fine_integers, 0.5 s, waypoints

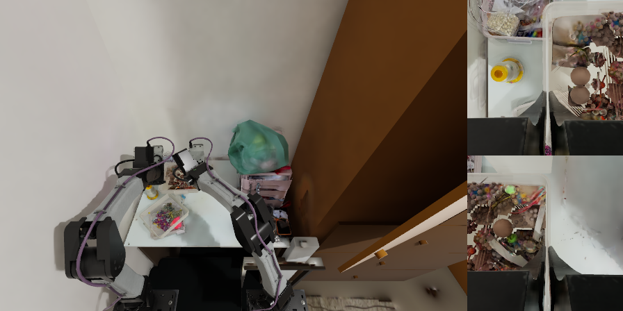R 444 80 159, 76 4 -65, 5 -100 0, 3. L 424 244 159, 69 4 -72, 5 -100 0, 3. Camera -99 -61 866, 69 -1 -73, 0 -100 2
44443,8034,15881,-28309,-714,-13082,254,42365,24437,15912,-28944,-716,-11583,254

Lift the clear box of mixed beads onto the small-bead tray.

31510,13182,15620,-28549,-99,-13421,0,30002,29826,15514,-29206,-65,-11557,0
